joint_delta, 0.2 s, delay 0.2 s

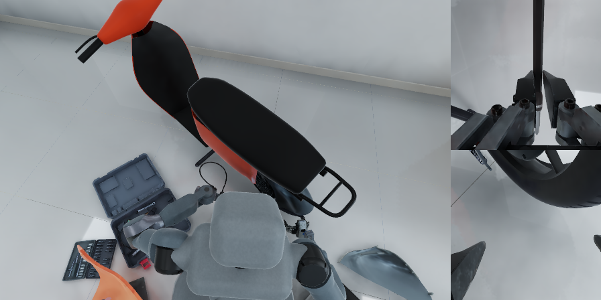R joints -104 57 30 91 24 6 -10, 306 -343 96, 79 19 -59, 24 -97 1, 101. L joints 44 -51 27 -99 47 35 56, 418 141 111, 36 -5 -93, -90 24 -36, 9. Camera -94 38 1515, 52 3 -86, 6 -100 0

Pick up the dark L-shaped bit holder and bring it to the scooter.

L578450340537446508465491
